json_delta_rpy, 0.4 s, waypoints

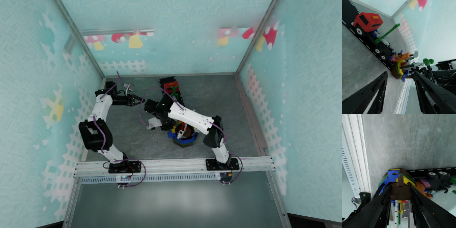R 193 35 176, 5 -1 -100, 98 18 4, 35. L 342 180 227, 16 -93 -33, -45 -37 81, 52. Camera -148 6 953, 48 0 -88, -2 -100 -1

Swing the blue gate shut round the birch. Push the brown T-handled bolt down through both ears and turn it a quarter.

{"right": {"position": {"x": -14.2, "y": -8.6, "z": 7.0}, "rotation": {"roll": 0.7, "pitch": 2.3, "yaw": 0.5}, "grip": 0.00}, "left": {"position": {"x": -8.0, "y": -8.1, "z": -15.9}, "rotation": {"roll": 7.3, "pitch": -23.8, "yaw": -9.6}, "grip": 0.61}}
